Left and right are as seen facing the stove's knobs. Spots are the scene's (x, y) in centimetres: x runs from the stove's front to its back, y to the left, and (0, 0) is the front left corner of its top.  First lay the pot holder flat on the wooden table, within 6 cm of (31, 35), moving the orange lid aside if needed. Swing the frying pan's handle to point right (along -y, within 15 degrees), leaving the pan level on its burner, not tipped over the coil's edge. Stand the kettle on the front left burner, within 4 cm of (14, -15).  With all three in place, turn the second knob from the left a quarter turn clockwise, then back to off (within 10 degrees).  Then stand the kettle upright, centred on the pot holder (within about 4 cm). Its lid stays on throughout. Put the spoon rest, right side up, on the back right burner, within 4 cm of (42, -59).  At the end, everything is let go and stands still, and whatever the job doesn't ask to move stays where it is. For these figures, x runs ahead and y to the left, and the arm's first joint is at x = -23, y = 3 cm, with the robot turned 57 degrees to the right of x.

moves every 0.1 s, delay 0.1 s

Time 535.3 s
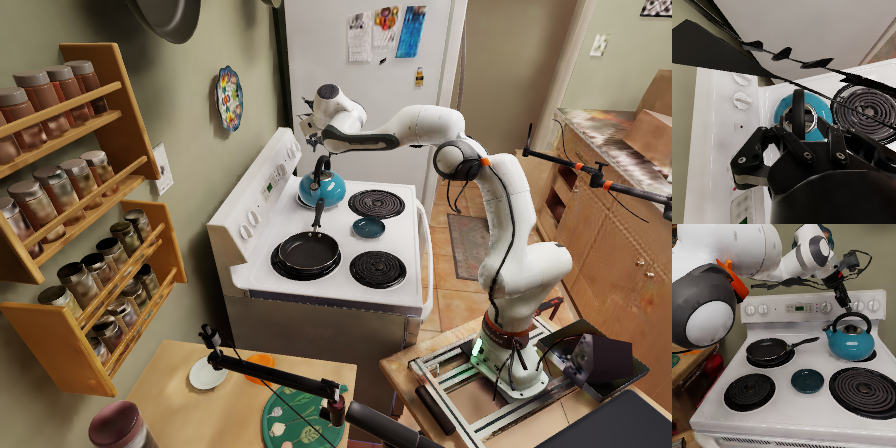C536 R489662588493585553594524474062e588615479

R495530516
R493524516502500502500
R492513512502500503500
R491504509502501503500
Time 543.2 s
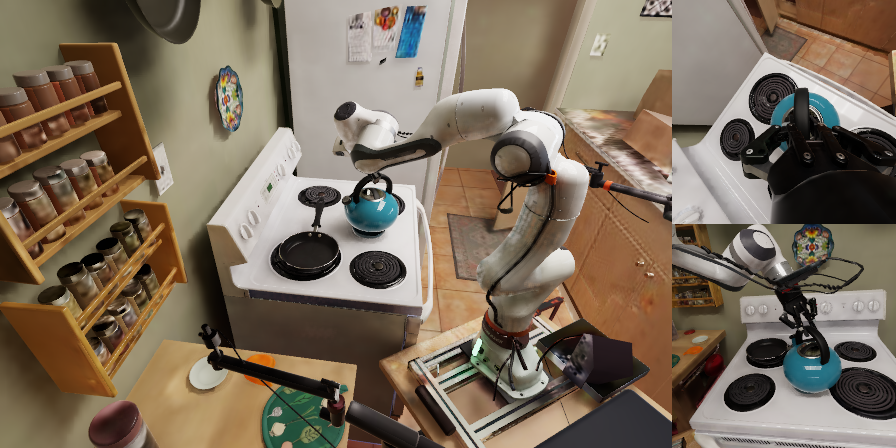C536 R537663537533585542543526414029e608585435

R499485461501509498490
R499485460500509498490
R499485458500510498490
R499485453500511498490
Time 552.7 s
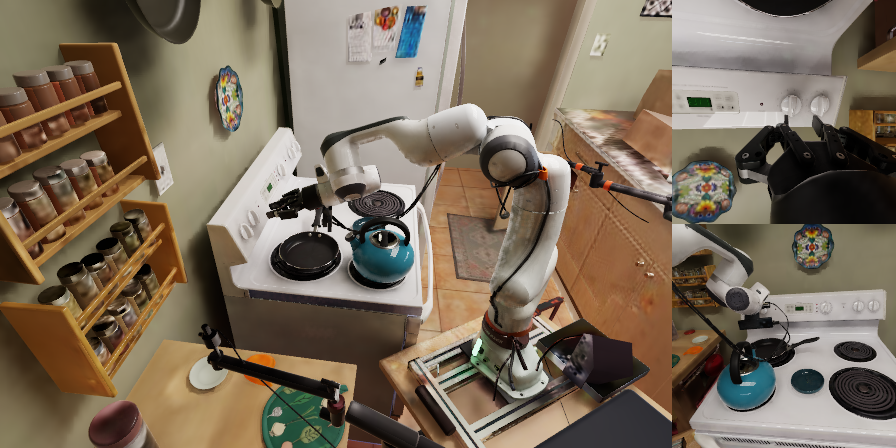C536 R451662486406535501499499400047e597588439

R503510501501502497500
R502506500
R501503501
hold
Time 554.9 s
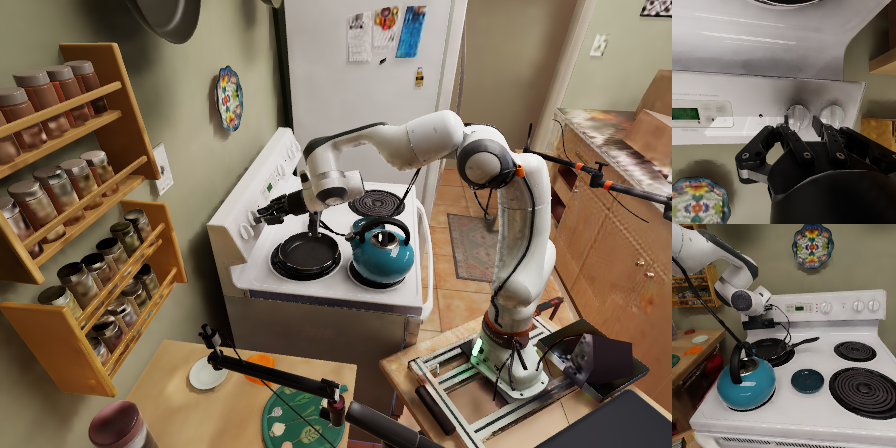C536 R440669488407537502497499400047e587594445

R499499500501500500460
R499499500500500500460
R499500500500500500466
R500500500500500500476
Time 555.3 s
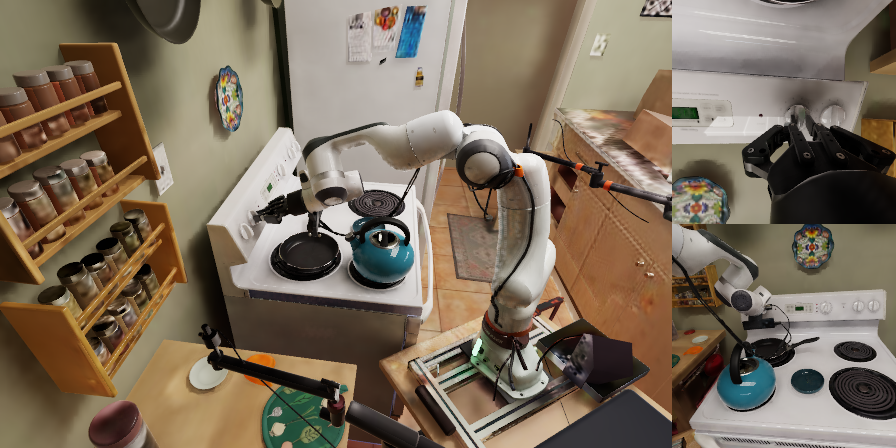C536 R439668488407537503497500400016e587595445

R500501499500500500484
R500501499500500500484
R500501499500500500484
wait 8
R500500500492503500490
R500500500485506500490
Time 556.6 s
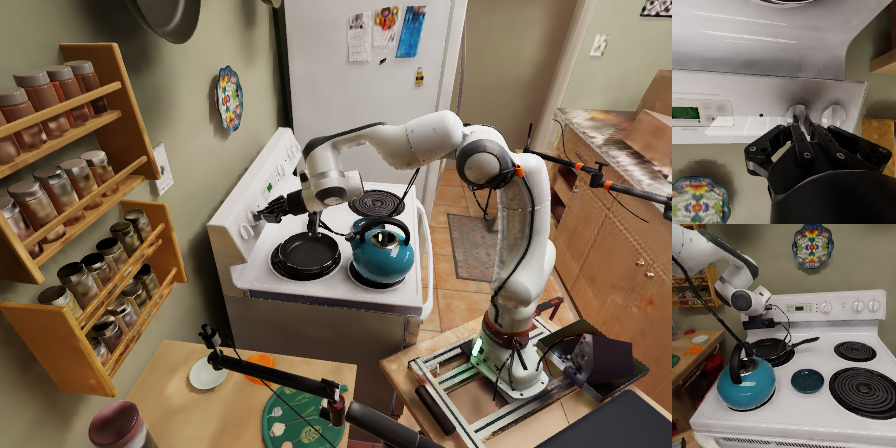C536 R439668488407537503496499400016e587595445

R500500500464514501490
R500500500446521502490
R500500500436525502490
R500500500450520501490
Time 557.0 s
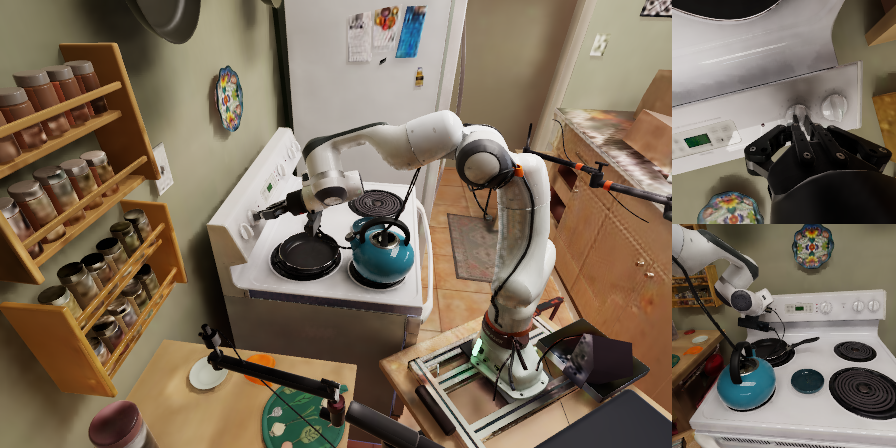C536 R439668488407537503480458411016e587595445

R500500499447521501490
R500500499442523502490
R500500499453518502490
R500500499448520502490
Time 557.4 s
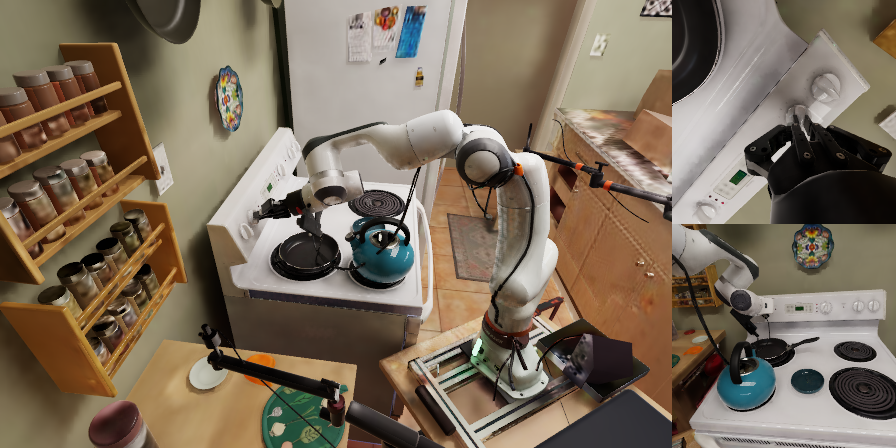C536 R439668488407537504467424444016e587595447

R500500499445521502490
R500500499441523502490
R500500499457516501490
R499500499475509500490
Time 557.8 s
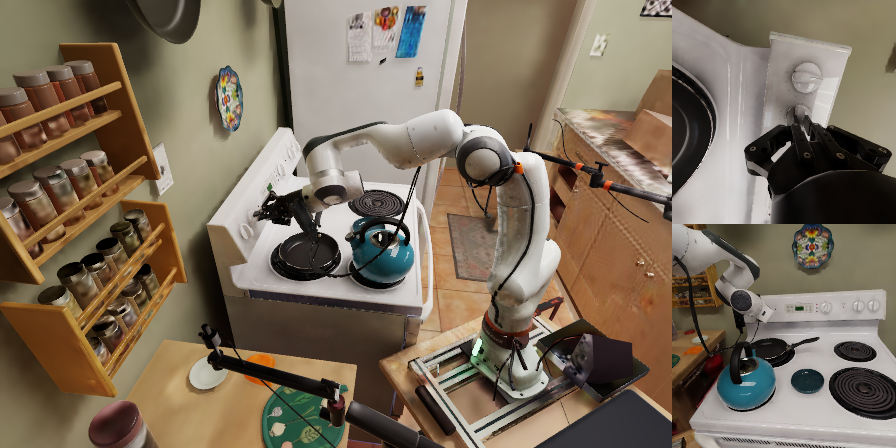C536 R439668488407537504463407503016e588595448

R499500499487504500490
R499500499493502500490
R499500499495501500490
R499500499495500500490
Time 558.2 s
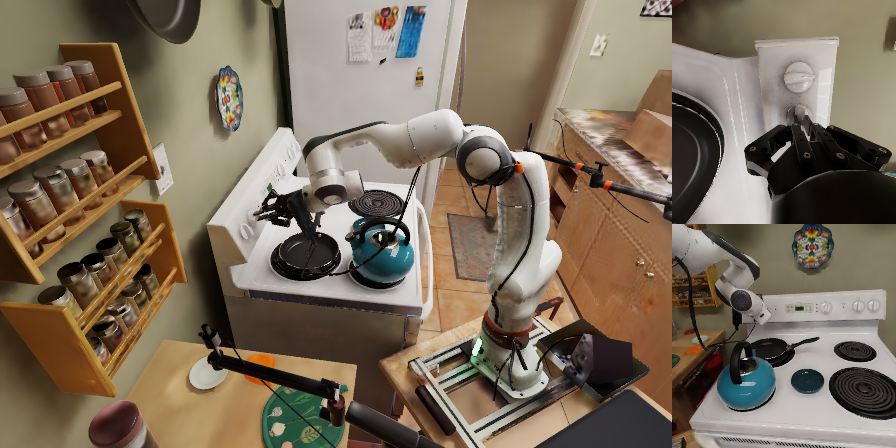C536 R439668488407537504464408512016e588595449

R499500499496500500490
R500500499505497499490
R500500500514494499490
R500500500535485499490
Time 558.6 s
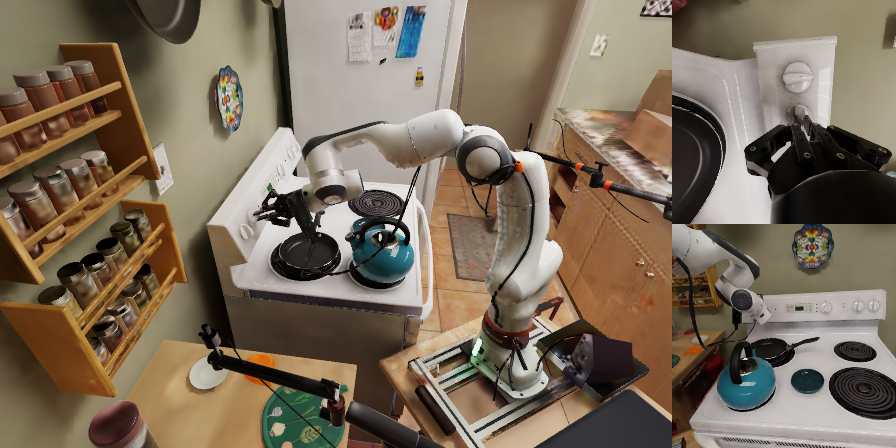C536 R439668488407538503463408510016e588595449

R500500500553478498490
R500500500565473498490
R500501500571471498490
R500501500574469498490
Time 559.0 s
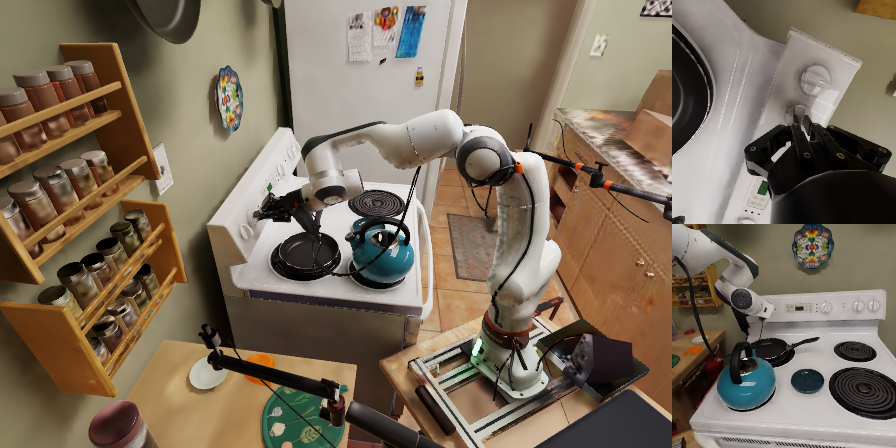C536 R439668488408539504465420452016e587595447

R500501500573469498490
R500501500554477500490
R500501500550478500490
R500501500550478500490
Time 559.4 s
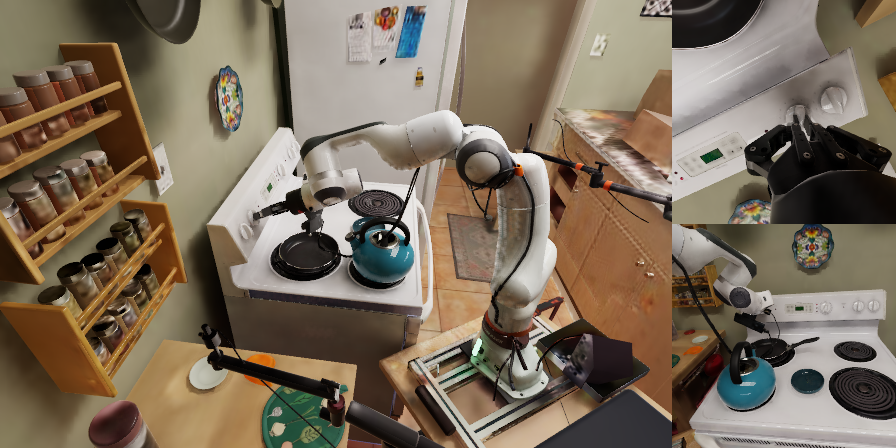C536 R439668488408540504481465408016e587595445

R500501500537483501490
R500501500522489502490
R500501500511493503490
R500501500507495503490
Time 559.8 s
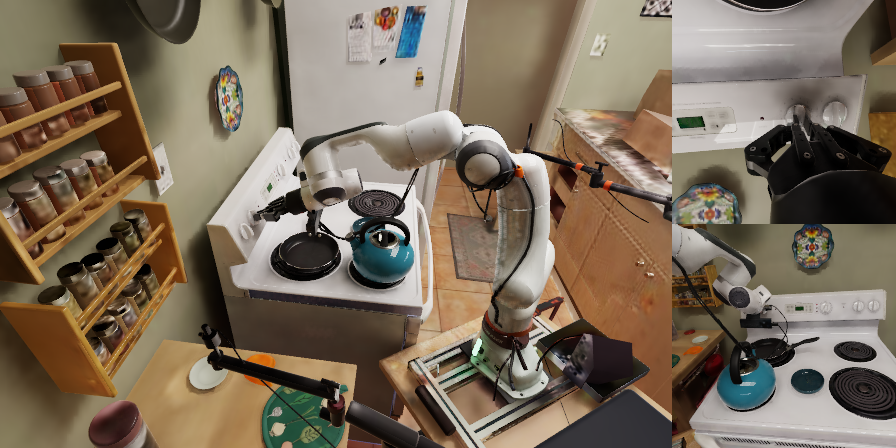C536 R439668488409540505492493401016e586595444

R500501500504496503490
R500501500503496503490
R500501500503496503490
R500501500503497503521
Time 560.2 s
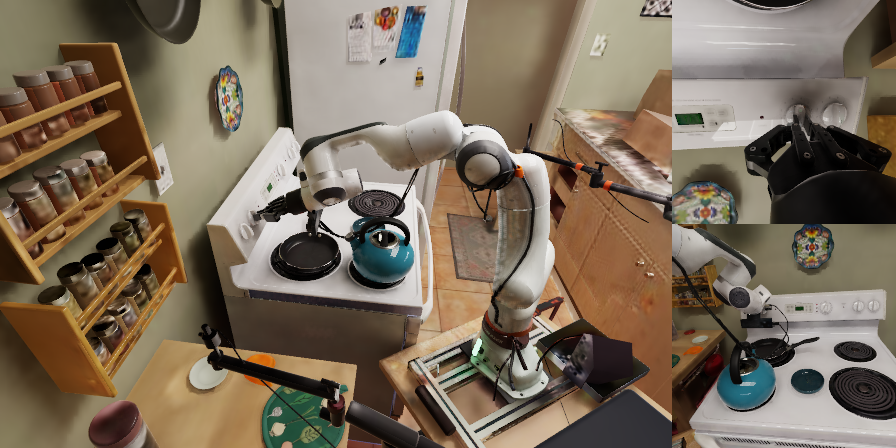C536 R439668488408540505492494400016e586595444

R500501500503497503521
R500501500503497503521
R501500501503497502512
R503497502503498502500
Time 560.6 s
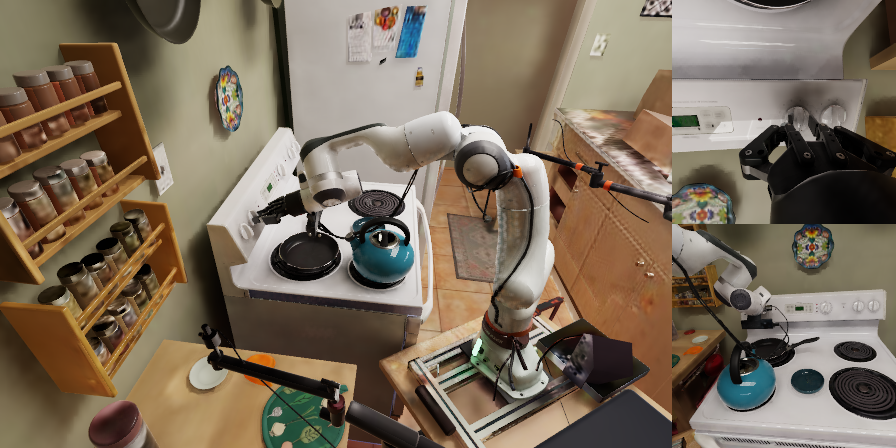C536 R439670488408539503495495400037e586595445

R503495501
R504496499
R504496498
R504496497
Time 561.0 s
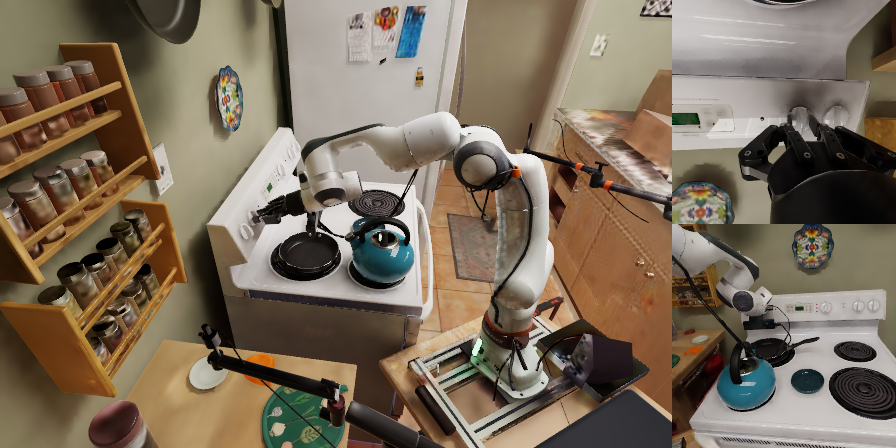C536 R438669489407538503496497400036e586595445

R504497498
R503498499
R502499500
R511496500499501500477
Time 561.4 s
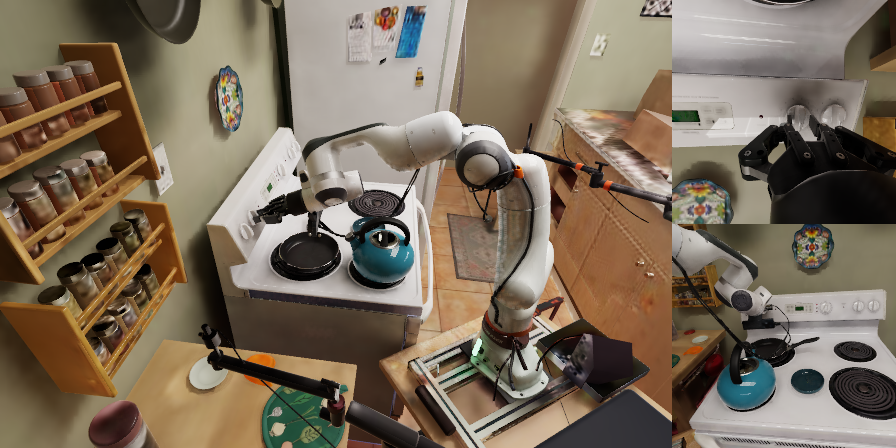C536 R439668488407537503496497400036e587594444

R521492500499500500477
R534488498499498498472
R543485497499496496481
R547485496499495495491
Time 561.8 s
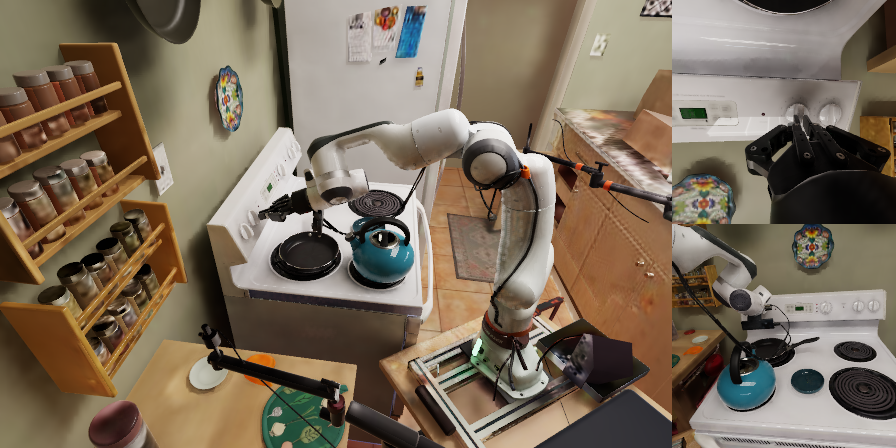C536 R446666488408539502497498400005e592591441

R551486494498493493507
R552488492498491491507
R553490492498491490506
R554490492498491489507
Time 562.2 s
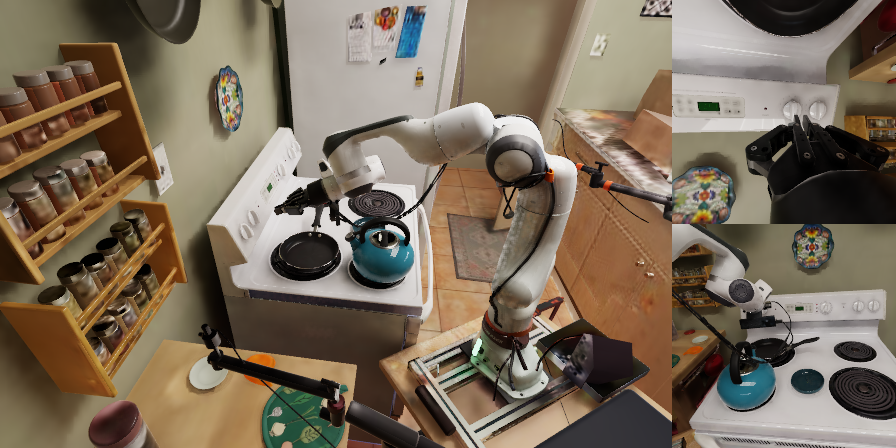C536 R460662487411545494505498400012e603586435

R554490492498491489507
R553490492498492489506
R553491493499493488508
R552492494500495487508
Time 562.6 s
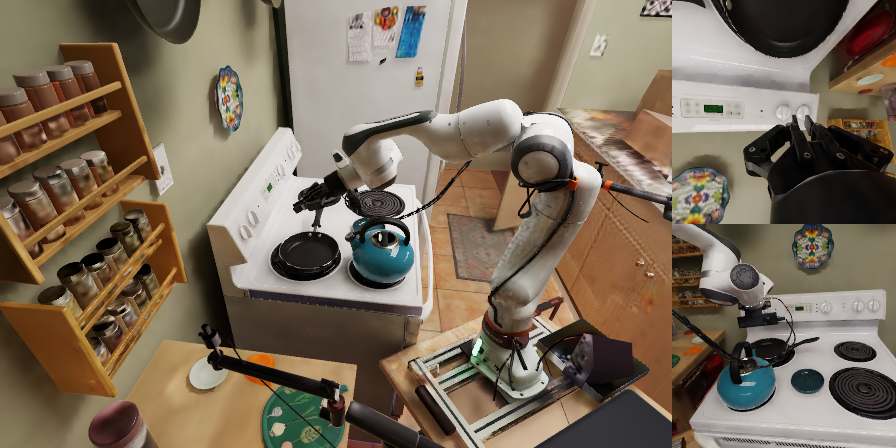C536 R475659486417553485515496401019e614583427

R551492495500496486508
R551493495501498486508
R551494496501499485507
R551494497502501485506
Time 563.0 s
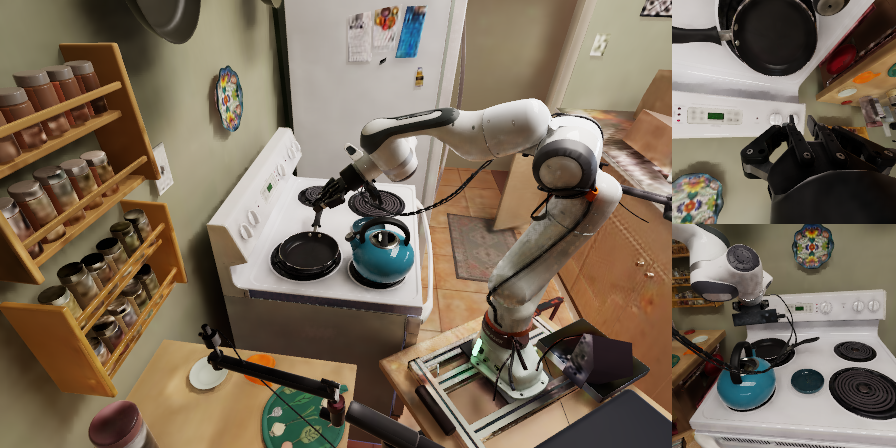C536 R488657484424562481519494402032e622583421

R551495499502503484507
R551496500503505483507
R549497501504506483506
R549497501505508482507
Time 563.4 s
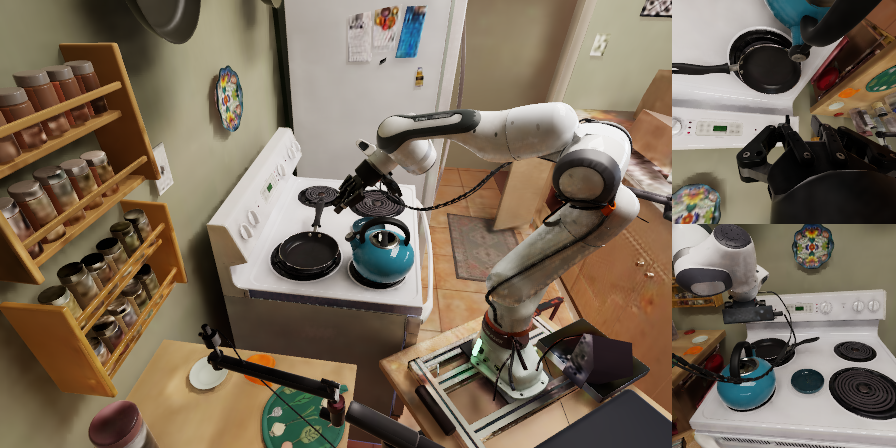C536 R505657482435574482517492402042e630584411

R549498501505509481507
R544498502505509483505
R544498503506510482507
R545498504507510482507
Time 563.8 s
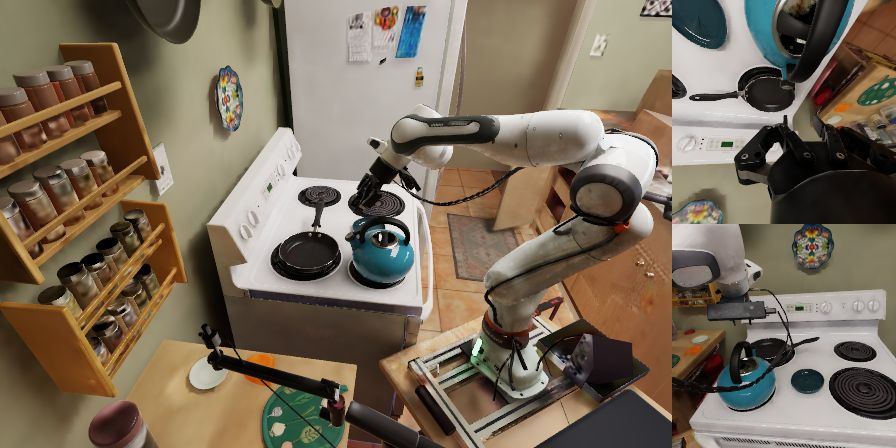C536 R520657480447584487510491401049e635587401

R541497505507509483507
R538496505507509484507
R532496506506508486506
R527496507506508488505
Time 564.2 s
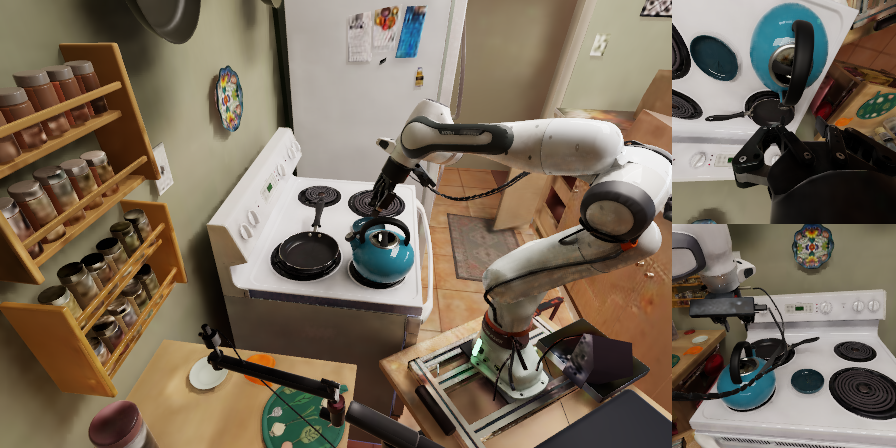C536 R531658479458591492504493400060e637589394

R522496508506507489500
R518496509506506491500
R512495509505505492500
R509495510505505493500
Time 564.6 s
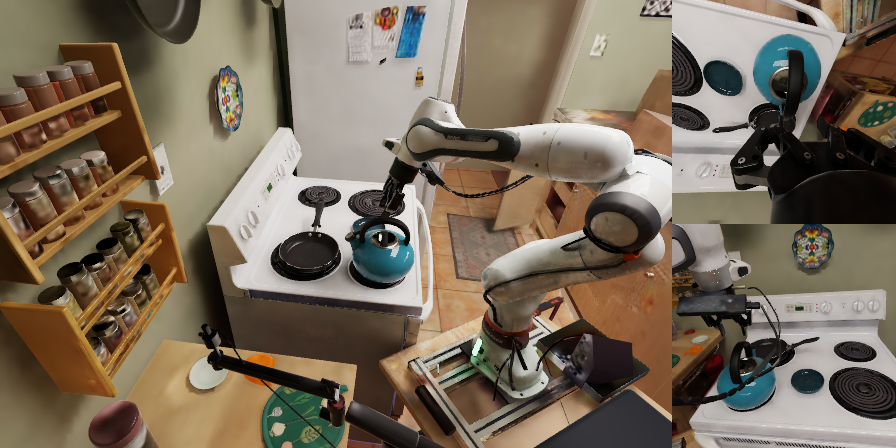C536 R538658479466594495500495400062e638591390

R508495510505505494500
R508494510505505494500
R508494510505505494500
R508494510505505493500
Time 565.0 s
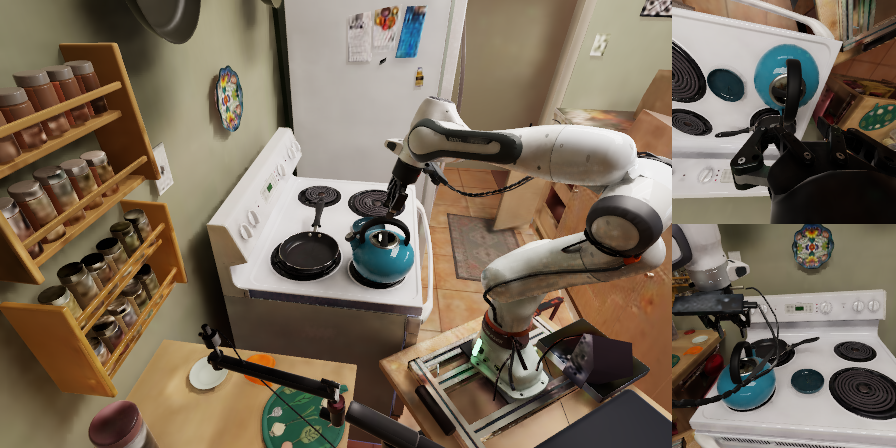C536 R542658478469595496498495400062e639592388

R506494510505504494500
R503494511505504495500
R500493511505504496500
R499494511505503497500
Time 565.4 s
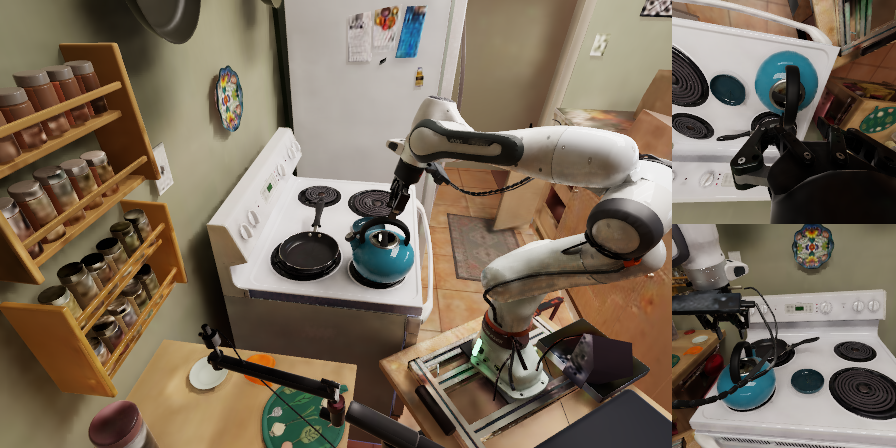C536 R543658478471596497497496400062e639593387

R499494511505503497500
R499494511505503497500
R498493510504503497500
R496493508503502499500
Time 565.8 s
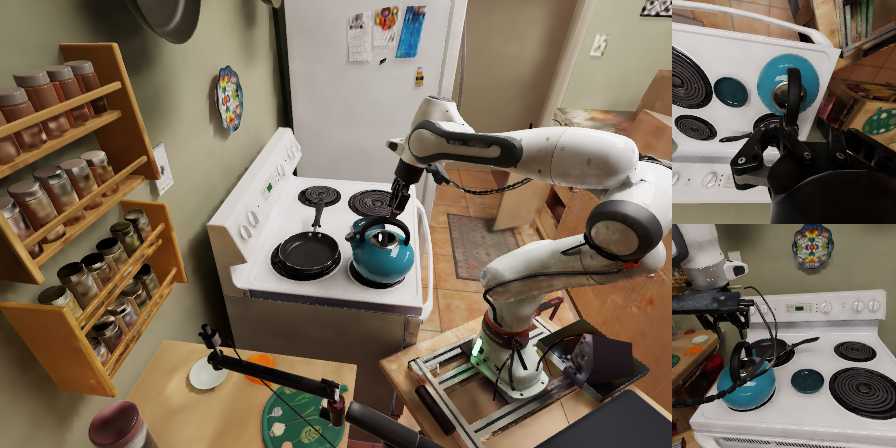C536 R544658479473596499496498400062e638593386

R495494506
R496497504
R497499503
R498501502
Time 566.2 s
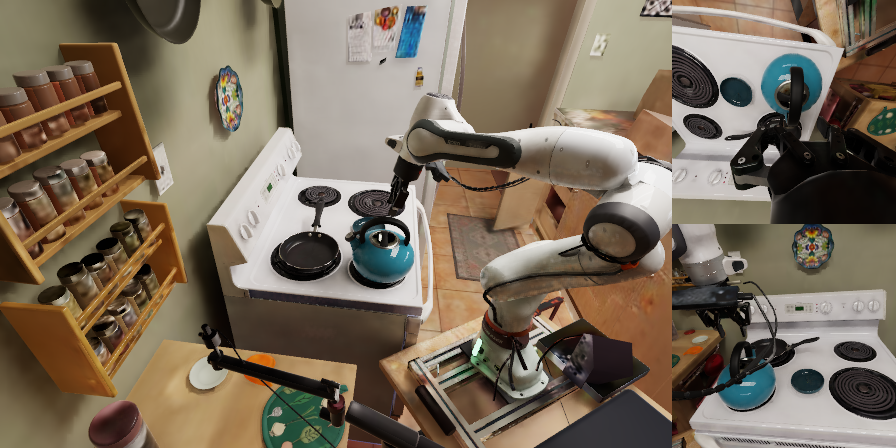C536 R544656480474597502494500400062e637593386

R498502502
R498501502
R498501501
hold
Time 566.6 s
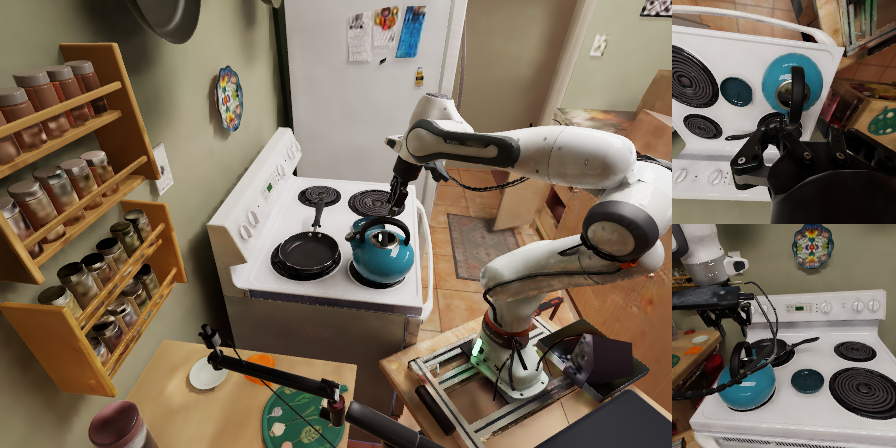C536 R543657481474597501494500400062e637593386

hold
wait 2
R497510499
R495520500500501500500
R492531499
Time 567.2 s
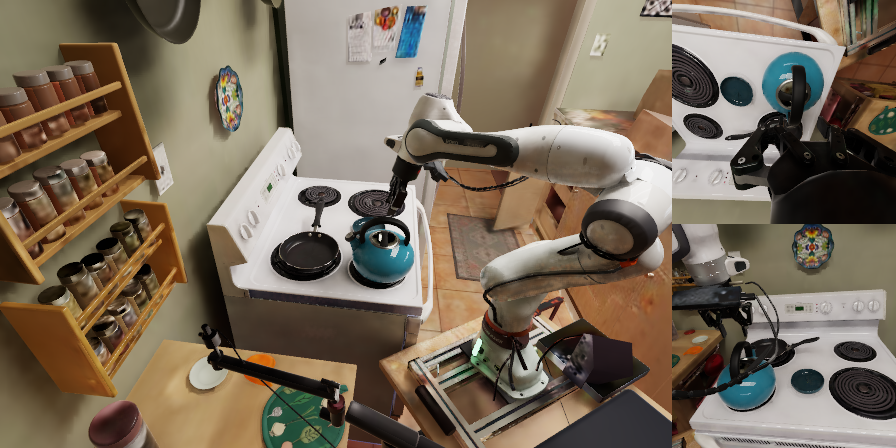C536 R543657481474597502494500400062e636592387

R491539498500502500500
R492536496
R493531495
R495520494
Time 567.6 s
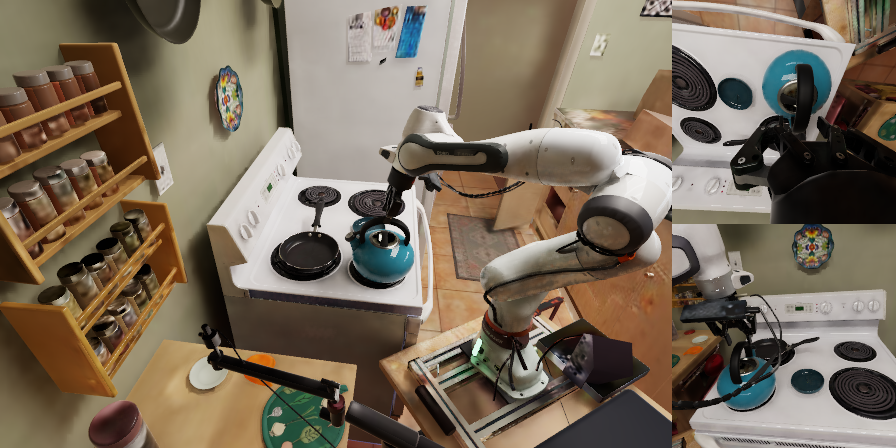C536 R541667483476597503493501400062e634591389

R496511494
R497506493499502502460
R498504493499501502460
R498504493499501502460
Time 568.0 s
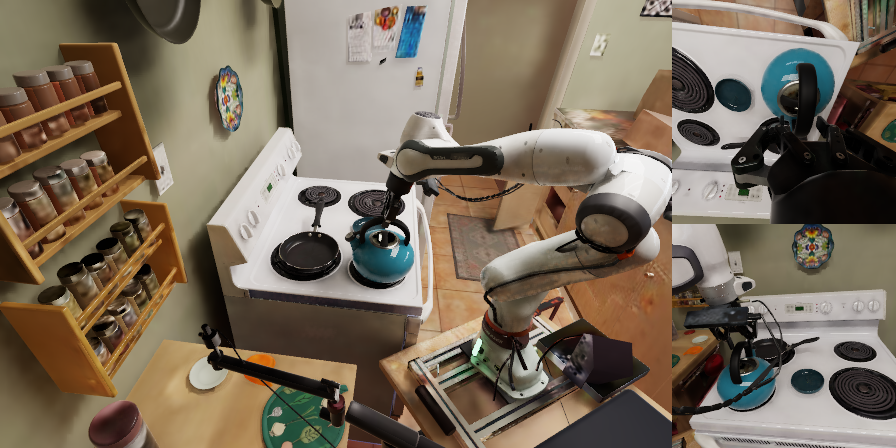C536 R540669483476597503492501400055e634591390

R498504493499501502460
R499503494499501502460
R501502497500501501470
R502502497500501501472
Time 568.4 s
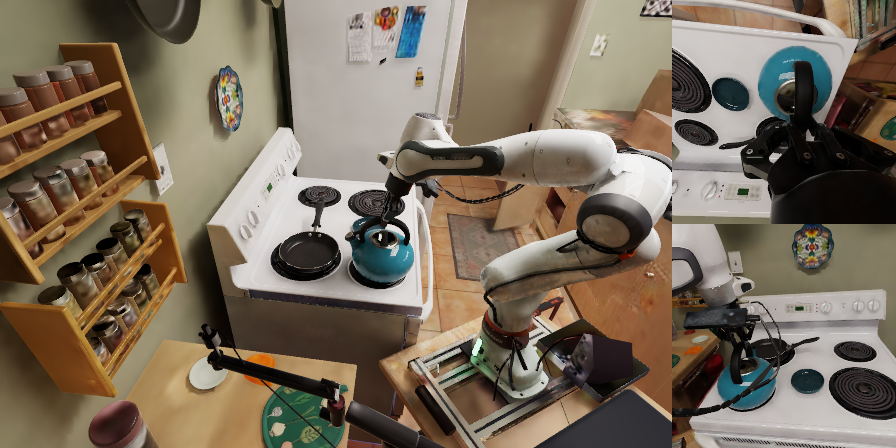C536 R539670482475597502492500400028e634591390

R502502498500500500472
R502502498499500500472
R502502498
R501502498
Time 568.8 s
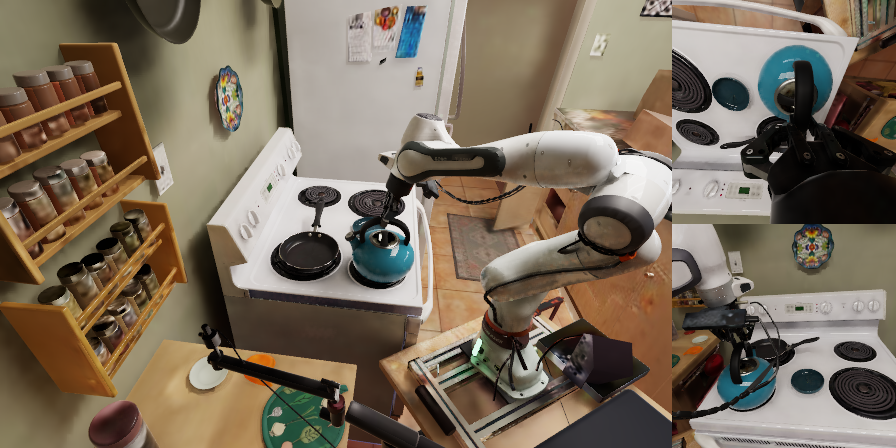C536 R539670482474596503491500400028e635591389

R501502498
R501502498
R501495498
R501487498
R500478495
R498468492
R497463491
R495458493
R494459499
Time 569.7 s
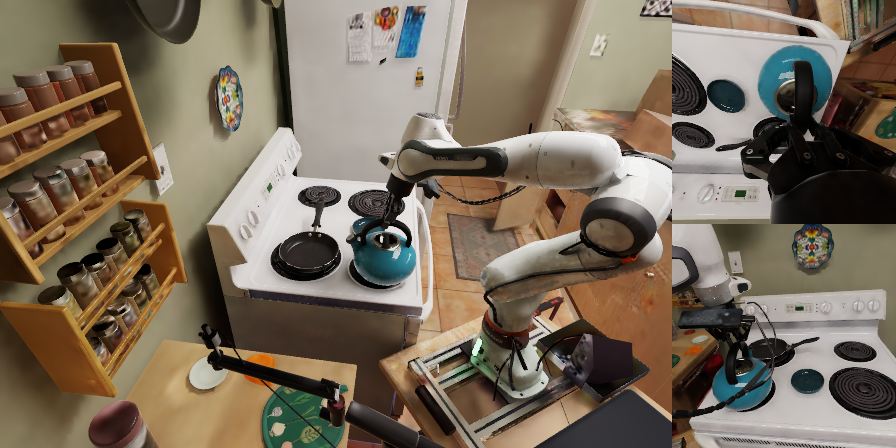C536 R540668478476597499492497400029e635592388

R494461504503500501490
R495465507503500501490
R496468508503500501490
R496469508503500501490
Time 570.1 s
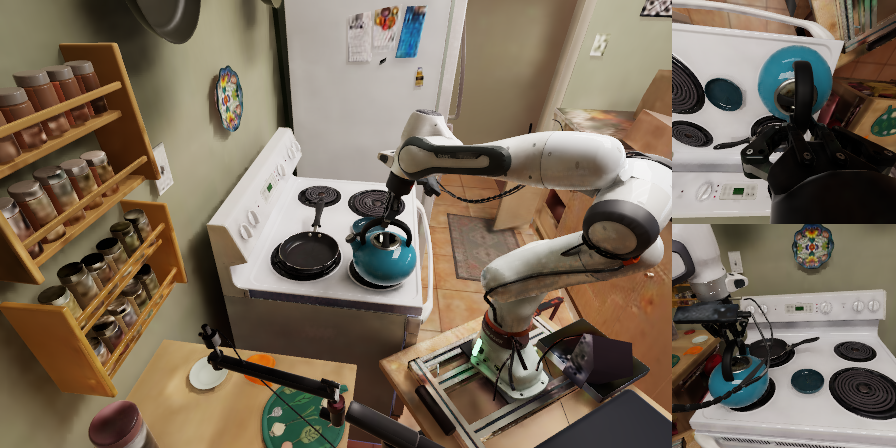C536 R539667477475597499492497400029e636592388

R496469508503500501490
R496472508503500501490
R497477507503500502490
R498486505
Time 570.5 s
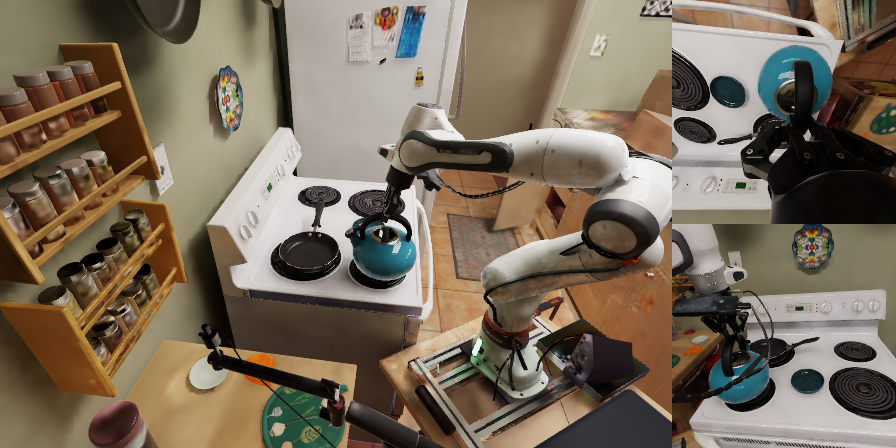C536 R539661478475597501492499400029e636592388

R499495502
hold
R501503501
R501503501
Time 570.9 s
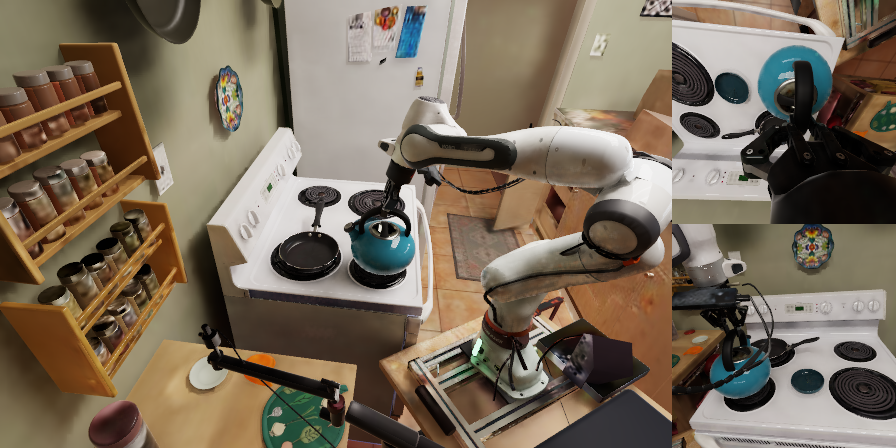C536 R539658478474597502492500400029e636592387

R500503501
R500503501
R500503501
R500503501
R500503500
R499502500
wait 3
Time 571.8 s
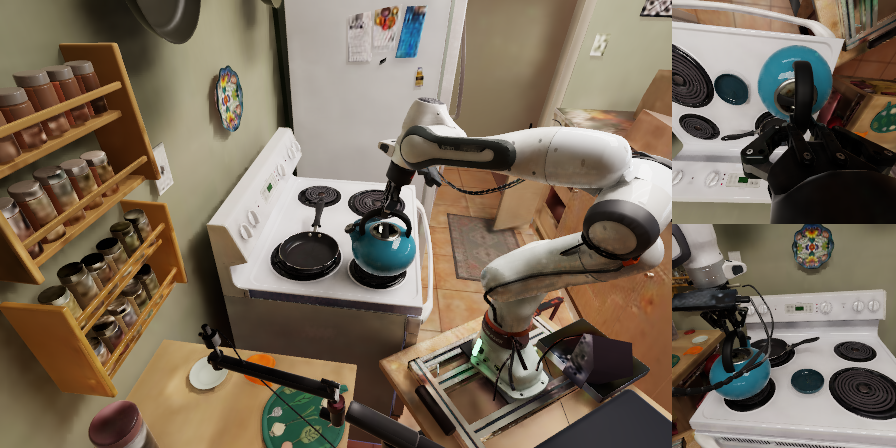C536 R538659478474597502492500400029e636592387

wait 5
R494500490500498500490
R490501479500495500490
R484501466500492500490
R480500455499490501490
R479499449499490502490
R481498447499490502490
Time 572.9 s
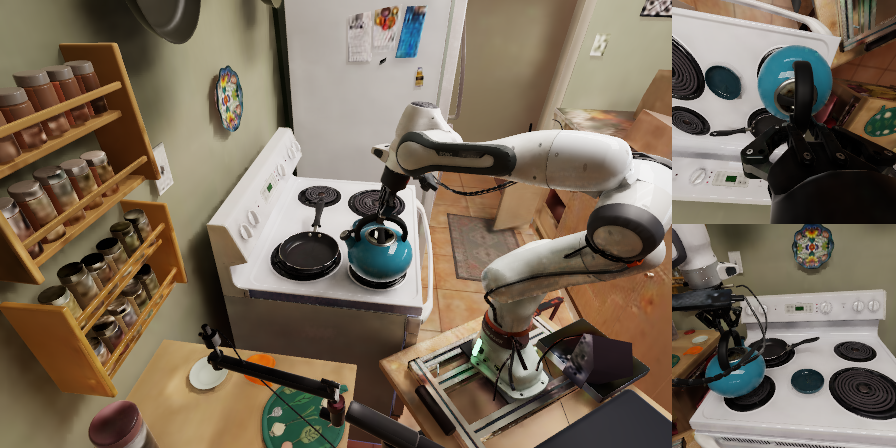C536 R534660471475597501499501400029e637593387

R483499447499490501490
R484500448498490501490
R490500461498493501490
R490500461498494501490
